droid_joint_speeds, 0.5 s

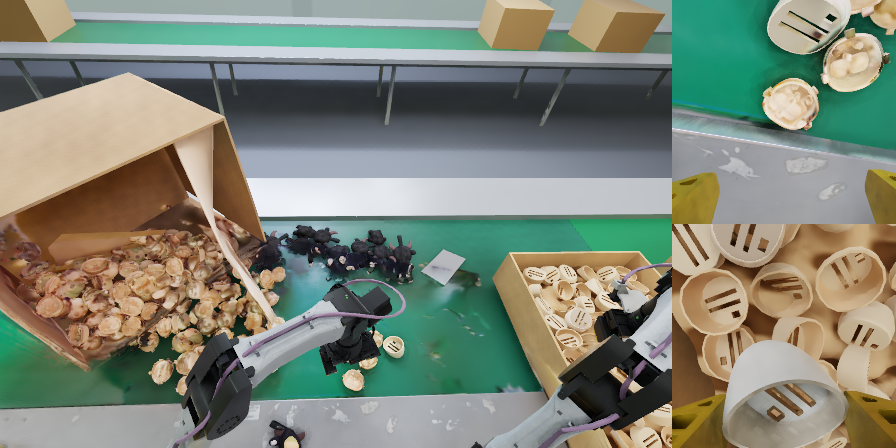R joints -58 122 128 -86 1 -45, 226 -673 216, 8 -14 -99, -24 -96 12, 57. L joints -56 124 110 -73 5 -73, 231 -66 128, -3 -10 -99, 29 -95 9, 74. Camera -66 2 907, 69 -5 -72, -4 -100 3

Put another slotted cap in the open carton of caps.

[0.00, -0.08, -0.50, 0.41, 0.00, 0.00, 0.77, -0.18, 0.22, 0.00, 0.09, -0.26, -0.03, 0.21]
